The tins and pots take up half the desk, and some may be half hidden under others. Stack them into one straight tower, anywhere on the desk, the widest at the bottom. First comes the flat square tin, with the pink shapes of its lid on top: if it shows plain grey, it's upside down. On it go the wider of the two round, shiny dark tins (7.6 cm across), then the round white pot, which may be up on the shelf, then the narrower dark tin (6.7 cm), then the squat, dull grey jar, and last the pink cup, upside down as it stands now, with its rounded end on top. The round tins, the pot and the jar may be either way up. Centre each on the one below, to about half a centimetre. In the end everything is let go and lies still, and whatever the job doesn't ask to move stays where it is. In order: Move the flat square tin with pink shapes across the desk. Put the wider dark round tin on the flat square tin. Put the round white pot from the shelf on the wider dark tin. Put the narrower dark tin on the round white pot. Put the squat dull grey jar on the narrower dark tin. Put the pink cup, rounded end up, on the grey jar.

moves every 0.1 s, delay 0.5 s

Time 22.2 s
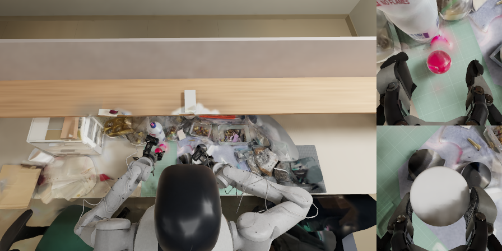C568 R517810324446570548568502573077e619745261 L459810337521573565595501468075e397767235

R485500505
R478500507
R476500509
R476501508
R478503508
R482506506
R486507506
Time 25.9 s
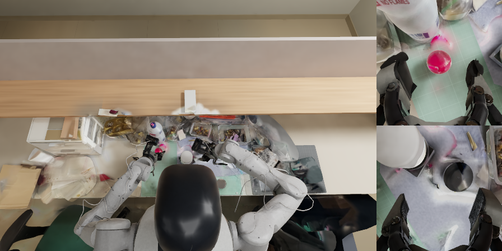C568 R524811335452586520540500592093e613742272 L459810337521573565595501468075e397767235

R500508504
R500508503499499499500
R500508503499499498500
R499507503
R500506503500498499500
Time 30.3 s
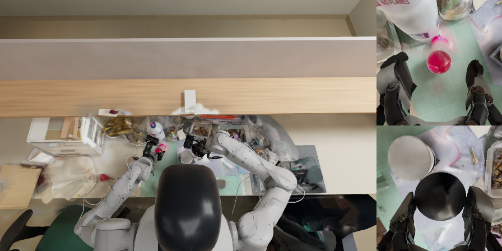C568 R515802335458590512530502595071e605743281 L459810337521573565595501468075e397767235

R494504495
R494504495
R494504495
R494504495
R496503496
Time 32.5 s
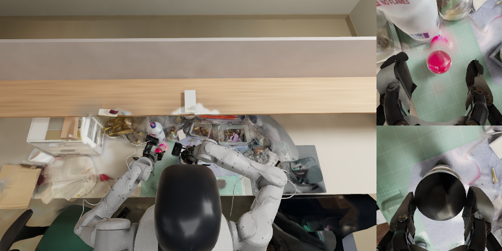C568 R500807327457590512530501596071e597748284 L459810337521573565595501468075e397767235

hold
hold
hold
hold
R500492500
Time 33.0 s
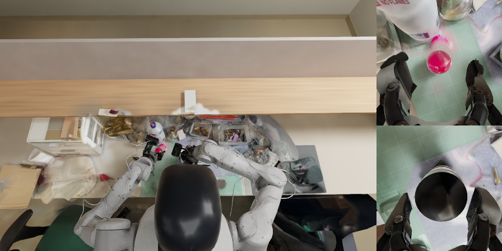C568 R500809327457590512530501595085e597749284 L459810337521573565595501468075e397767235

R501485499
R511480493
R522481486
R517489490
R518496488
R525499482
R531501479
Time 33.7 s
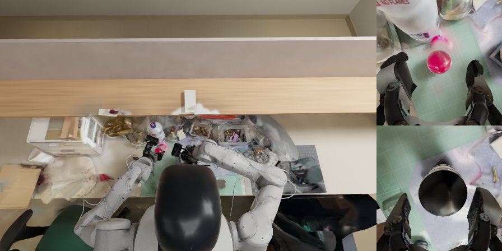C568 R501805325458590512529501596087e598747283 L459810337521573565595501468075e397767235

R518501487
R519503486
R524504481
R531507478
R519504487
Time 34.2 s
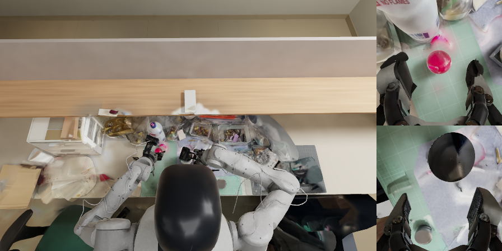C568 R512801318458590513530500596087e609744276 L459810337521573565595501468075e397767235

R519506486
R524507482
R531510477
R519507485
R518509485
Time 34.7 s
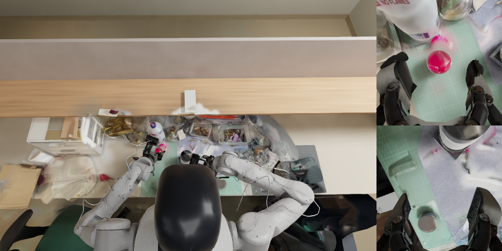C568 R523803311458590513530501595087e619739265 L459810337521573565595501468075e397767235

R523510482
R530514477
R519509485
R517511486
R517512486
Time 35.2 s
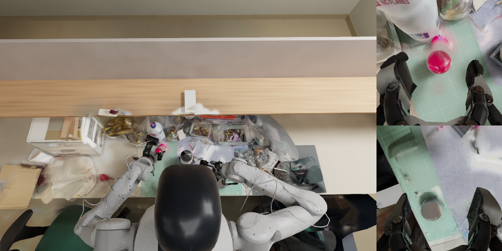C568 R534806304458590513530500595087e626733255 L459810337521573565595501468075e397767235

R520515484
R515512487
R512509491
R509509494
R506509496
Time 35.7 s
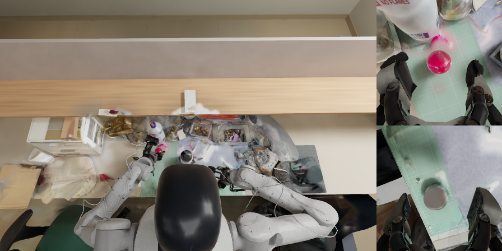C568 R544811297457590513530500596087e630727245 L459810337521573565595501468075e397767235

R505509496
R504508497
R504508497
R503507497
R503507497
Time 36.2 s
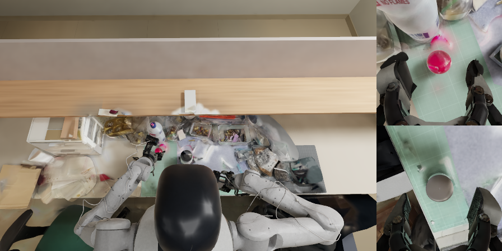C568 R550816292458590513530500596087e632723241 L459810337521573565595501468075e397767235

R502505498
R502503499
hold
hold
hold
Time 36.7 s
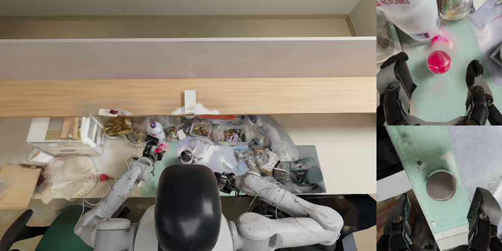C568 R552819291458590512530501596087e632723240 L459810337521573565595501468075e397767235

R500508501
R500514502
R499520501
R499523501
R499522500
R499519500
R499514499
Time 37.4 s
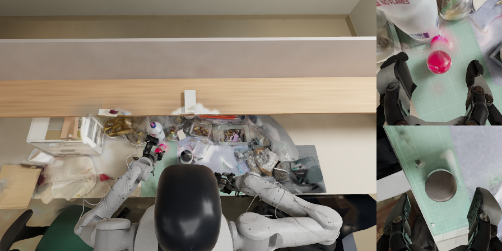C568 R552822291458590513530501596087e631725241 L459810337521573565595501468075e397767235

R499510499
R500505500499500500460
R500501500499500500460
R500500500500500500469
R500499501500500500483
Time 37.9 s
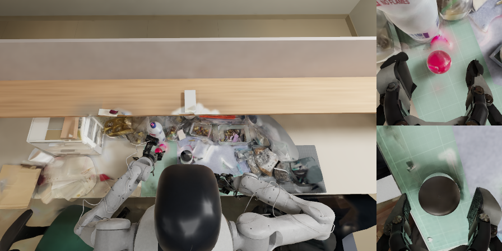C568 R552832292458590512530501596087e630730244 L459810337521573565595501468075e397767235

R500499501500500500483
R500499501500500500483
R499492501
R499485501
R493476506
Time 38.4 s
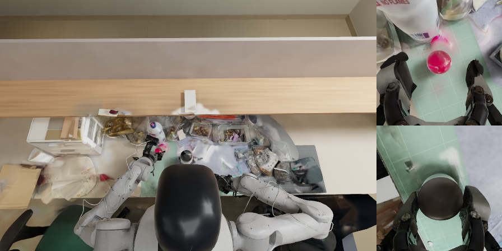C568 R552834292458590512530501596062e629731245 L459810337521573565595501468075e397767235

R488471511
R477466519
R471465524
R464465528
R464467529
R462468529
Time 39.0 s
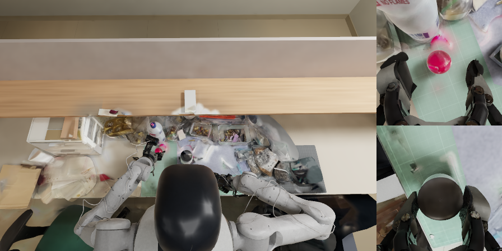C568 R550827292459590511530502595062e630730245 L459810337521573565595501468075e397767235

R463468530
R467473527e480520529
R471478524e480517525
R474482519
R476484518
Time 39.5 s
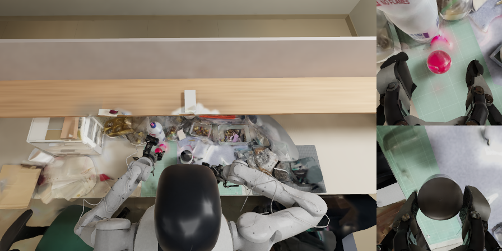C568 R534811303459590511530502595062e625735255 L459810337521573565595501468075e397767235

R479486517
R483489514
R486491512
R489493510
R494496506
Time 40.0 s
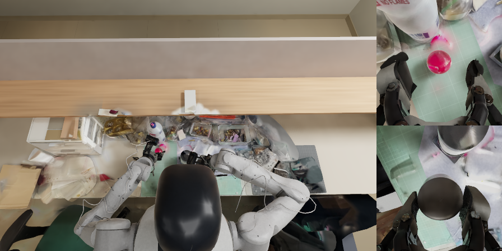C568 R519800314458590511529502596062e615743269 L459810337521573565595501468075e397767235

R495499505e498493507
R494501505e498493508
R494501505
R495501504
R495501504
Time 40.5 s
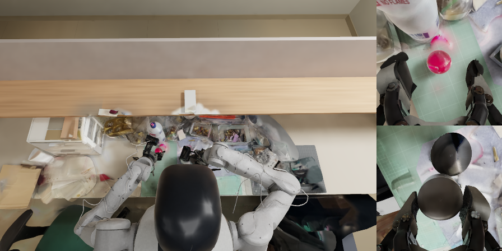C568 R511796319458590512529501596062e608744277 L459810337521573565595501468075e397767235

R494501505
R495501504
R498501502e500495503
Re502494502
hold
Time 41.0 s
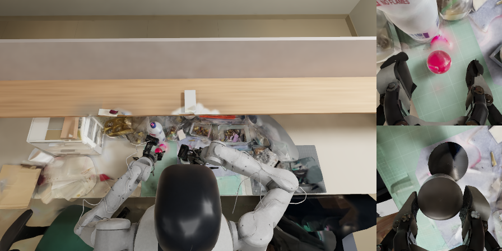C568 R509796321458590512529501596062e606743280 L459810337521573565595501468075e397767235

hold
hold
hold
hold
hold
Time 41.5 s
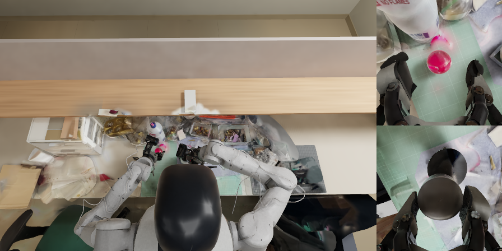C568 R507796322458590512529501596062e604742282 L459810337521573565595501468075e397767235

hold
R494500504
R489501508
R485503509 L500508500
R485505509 L500517501
R488508506 L501528501
R491511504 L501532502
R495512502 L501530501
R497511499 L501526500
R498508499e500498501 L501519500
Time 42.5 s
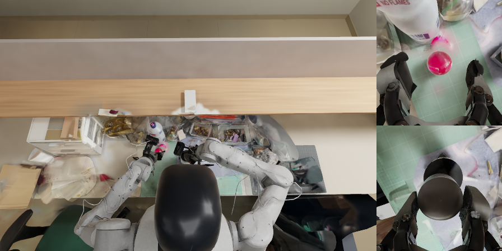C568 R503797325458590512530502595062e601743284 L459811338521573565595501468075e397767235

R499506498e500497501 L501514500
R501505498500499500517 L501507500500500500460
R501505498499500499517 L501502500500500500460
R501504498499500499513 L500500500500500500474
L500501499500500500484
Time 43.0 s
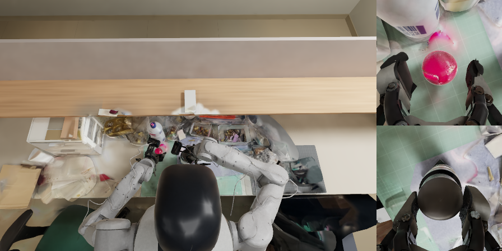C568 R500802327458590512530501595062e598744286 L459824339521573565595501468075e401769234

L500501499500500500484
L500501499500500500484
hold
R500493499 L501493499
R500485499 L501486499
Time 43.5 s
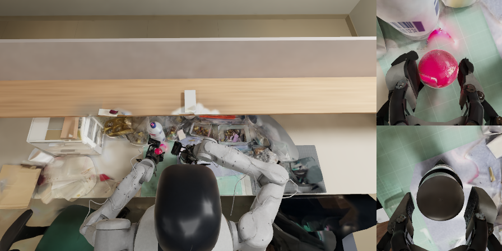C568 R500803327458590512530501595077e598744286 L459826339521573565595501468052e401770234

R511477498 L506473499501503500490
R522475495 L510465497501505500490
R531482493 L515462496501507499490e497498503
R534489491 L518465494501508499490e499499504
R535493491 L519467494502508499490
R534494490 L520468493502509500490
R534496489 L520468492501509500490
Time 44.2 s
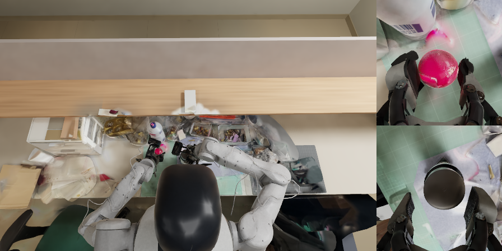C568 R502797325458590511529502596077e601742285 L461820337522574564594501466052e400769235

R535497489 L521468492501509500490
R535498489 L521468492501510500490
R536498489 L523469491501510499490
R535499489 L522469492501509499490
R534499490 L522471491501509499490
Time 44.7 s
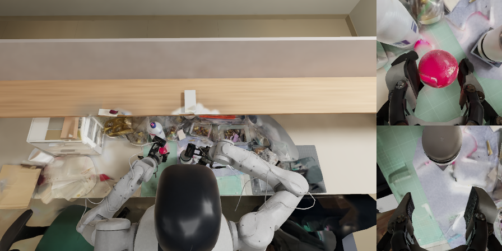C568 R519793320458590511529502596077e614736275 L469805333531574560588501453052e399768237

R530500490 L521474492502507500490
R525500492 L518479493501505500490
R520500494 L515483494501505499490
R514500496 L510487497501504499490
R512500497 L508493497e495492511
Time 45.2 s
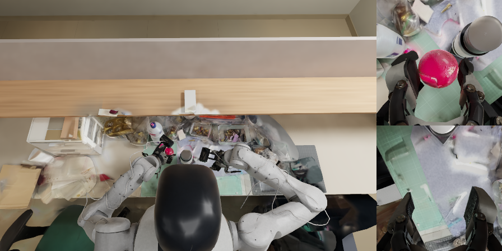C568 R536792315458590511529502596077e625730260 L480791329541574554579501439052e399767244

R510499497 L508495497e494491511
R510499498 L506497497501502501490
R508500499 L506497498
R507500499 L505497498501502500490
R507500499 L505497498e495494507
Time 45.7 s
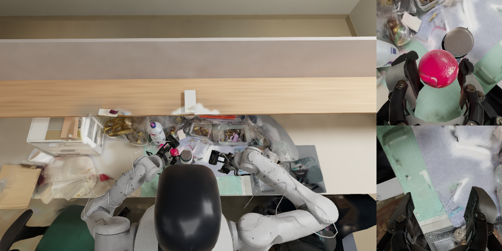C568 R547792312458590511530502596077e629725251 L487783326545573551574501433052e401766249

R507500499 L505497498e494492508
R506500499 L504497499501501500490
R505500499 L504497499
R503500500 L502498500
R501500500 L502498500e498496504
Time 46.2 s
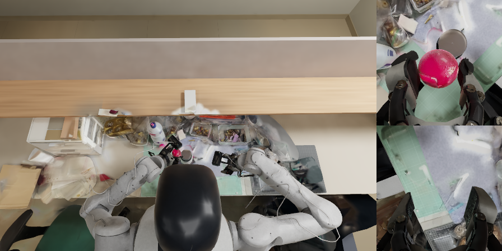C568 R550792311458590511530502596077e630723247 L490783324546573550573501431052e400764253

L501498501e498496504
L500498501
L500498501
hold
hold
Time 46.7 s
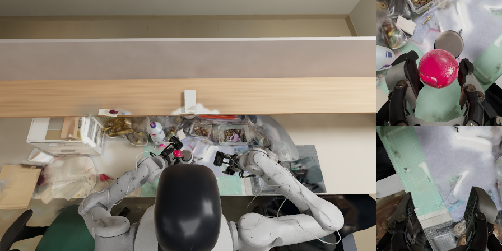C568 R552792311458590511530502595077e631722246 L491783324546573550572501431052e399763254

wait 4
L508500502
L516501504
L520503506
L521505506
L518508505e511498514
L514510504e507497511
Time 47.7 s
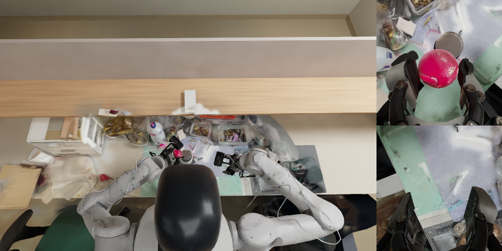C568 R552792310458590511530502595077e631722246 L491782324547573550572502431052e399762256

L507512504
L504512502
L501511500
L500509499
L499506500499500500517
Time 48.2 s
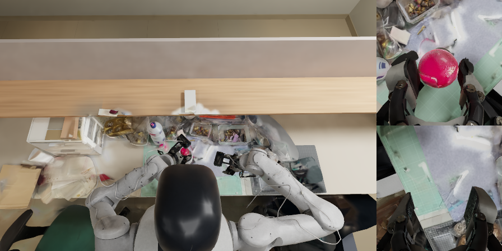C568 R552792311458590511530502595077e631722246 L501784327547573550572501431052e405763261

L499505499499500501517
L498504500499500501513
L499502500
hold
hold
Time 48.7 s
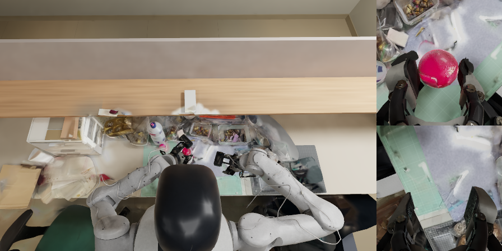C568 R552792311458590512530502595077e631722246 L503787328547572550572502430053e406764262

hold
L500493500
L500484500
L500467500e498488516
L499457501e497483522
L486451503
L474450502
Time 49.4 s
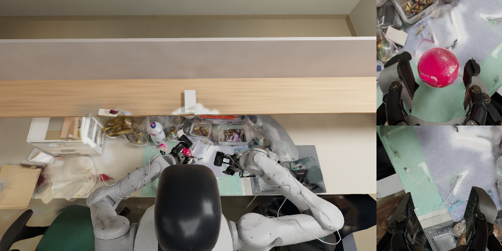C568 R552792311458590512530502595077e631722246 L502788328547573550572501430068e406763262

L467469503
L469489503e466479490
L472501501e466479487
L476500501
L485499500
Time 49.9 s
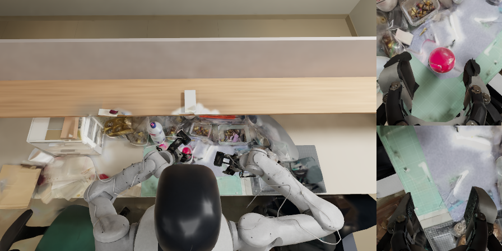C568 R552792311458590512530502595077e631722246 L498771327547574548572500430068e403757268

L489502499
L490503499e486489493
L491503499e486487494
L492502500
L495501499
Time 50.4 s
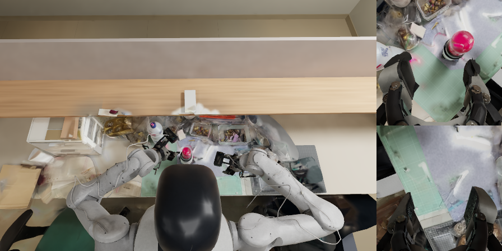C568 R552792311458590512530502595077e631722246 L484766327547573550572502430068e390749263

L495502499
L495502499
L495502499
L496501498
L499500498
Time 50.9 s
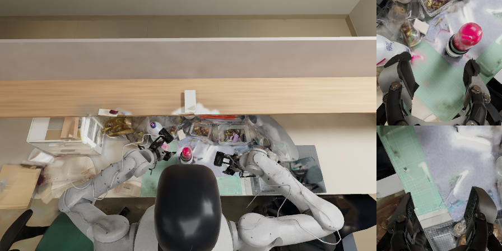C568 R552792311458590512530502595077e631722246 L479768327547573550572502431068e385745260

hold
Le498496501
Le498496501
hold
hold
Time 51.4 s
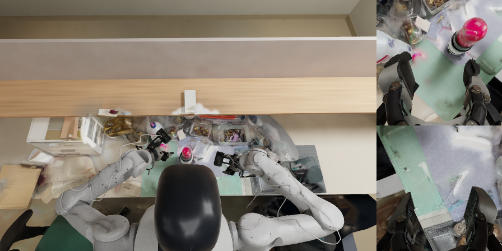C568 R552792311458590512530502595077e631722246 L477768327546573550572502431068e384744257

hold
hold
hold
hold
hold
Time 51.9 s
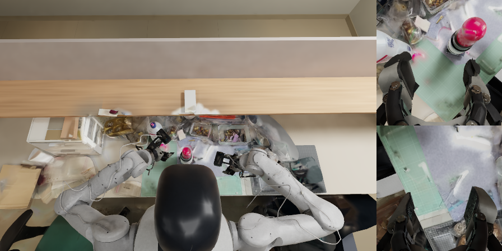C568 R552792311458590512530502595077e631722246 L477768327547573550572502430068e383744257

hold
hold
hold
hold
hold
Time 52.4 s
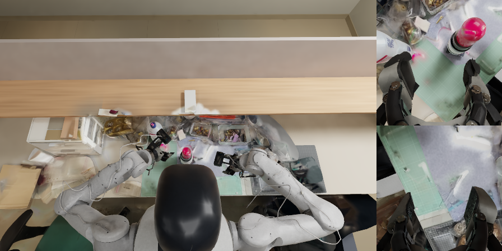C568 R552792311458590512530502595077e631722246 L477768327547573550572502430068e383743258

hold
hold
hold
hold
hold
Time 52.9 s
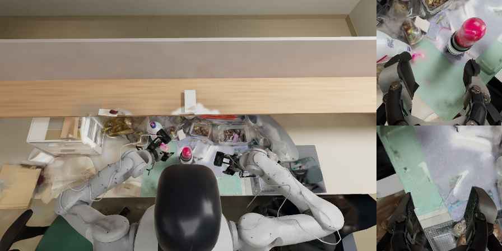C568 R552792311458590512530502595077e631722246 L477768327547573550572502430068e383743258

done
